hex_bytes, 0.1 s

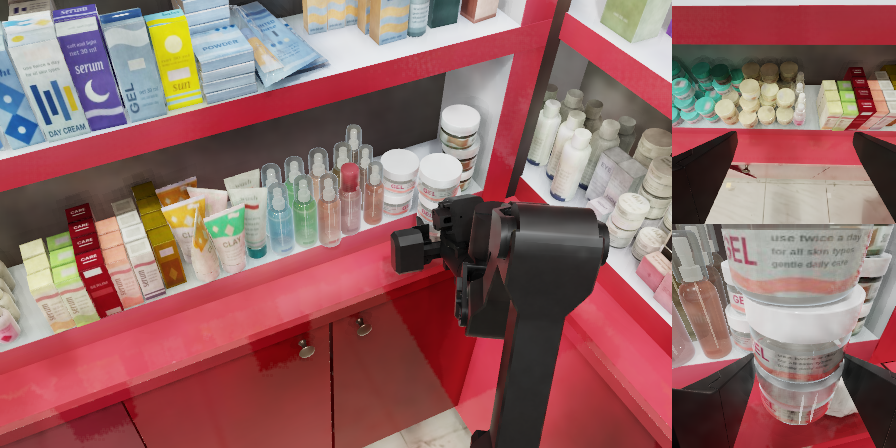R 150 682 655, -22 29 93, 97 1 23, 55. L -414 452 335, -33 66 68, 90 2 43, 86. Camera 724, 0 73 69, 100 1 0

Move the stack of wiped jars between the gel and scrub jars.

82684B84C8197F87F8728800800800800800800000
